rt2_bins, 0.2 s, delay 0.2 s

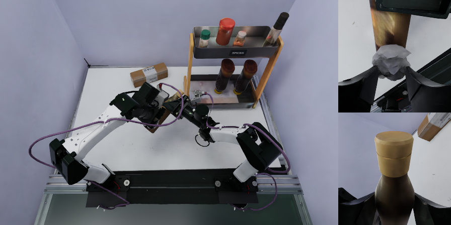R 327 26 190, 69 72 -5, 21 -27 -94, 58. L 240 94 205, 40 -32 -86, -64 -77 -1, 49. Camera -161 19 949, 51 0 -86, 0 -100 0

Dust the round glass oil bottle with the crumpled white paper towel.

0 128 128 128 128 128 127 205 128 128 127 128 129 128 239
